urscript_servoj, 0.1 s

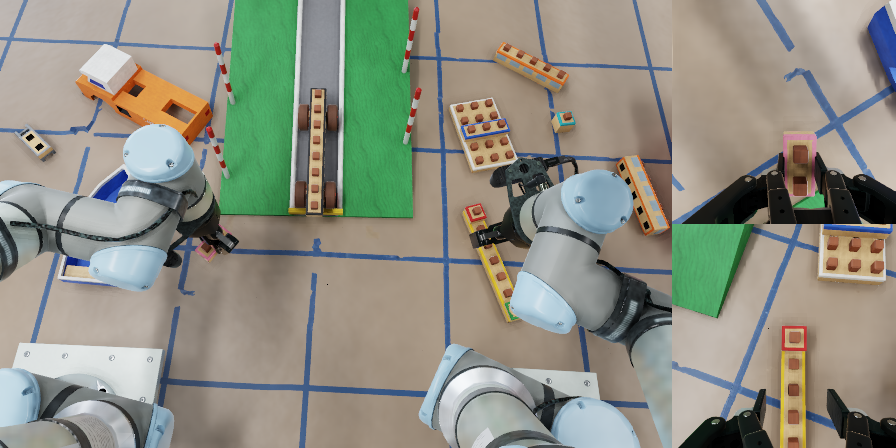R joints 68 -110 152 -144 -81 -41, 342 -321 71, 24 8 -97, 32 -95 0, 62. L joints -101 -83 -141 -45 90 202, 304 178 62, 1 -1 -100, 55 84 0, 31. Camera -4 -44 900, 39 1 -92, 5 -100 1
servoj([1.1833, -1.9203, 2.6564, -2.5082, -1.4126, -0.7095]) # right
rq_move(76) # right
servoj([-1.7653, -1.4419, -2.4566, -0.7775, 1.5727, 3.5189]) # left
rq_move(164) # left

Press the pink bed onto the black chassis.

rq_move(74) # right
servoj([-1.8062, -1.4457, -2.4175, -0.7966, 1.5707, 3.4184]) # left
rq_move(255) # left
